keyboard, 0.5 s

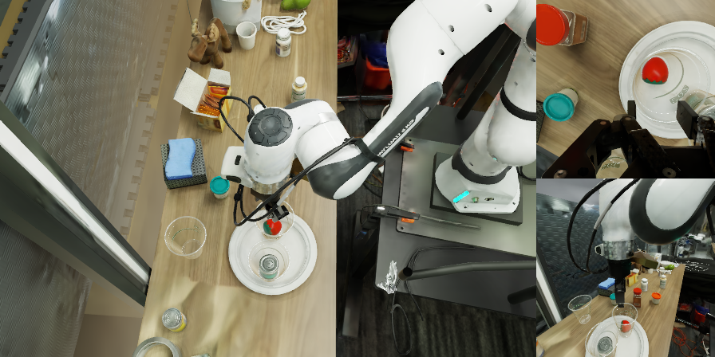R -5 951 389, -3 100 2, 54 3 -84, 43. Camera 1105, 0 90 43, 100 0 0

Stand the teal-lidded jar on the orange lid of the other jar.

> a78 f13 w63 e17 z29
